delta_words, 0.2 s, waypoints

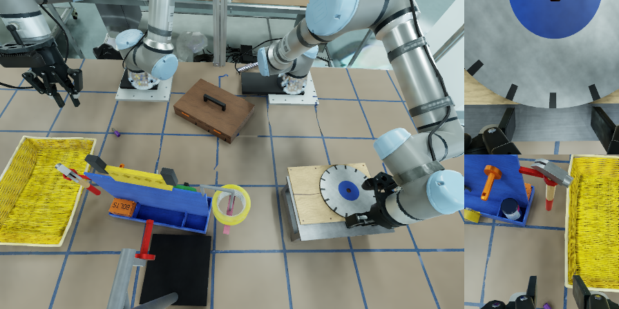R -445 499 435, 4 94 -34, -100 0 -10, 39. L 436 679 141, 0 100 0, 100 0 9, 76. Camera 813, 5 87 49, 100 -5 0

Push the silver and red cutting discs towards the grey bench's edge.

R right 0 close 1 L up 5 tipaway 0 open 1
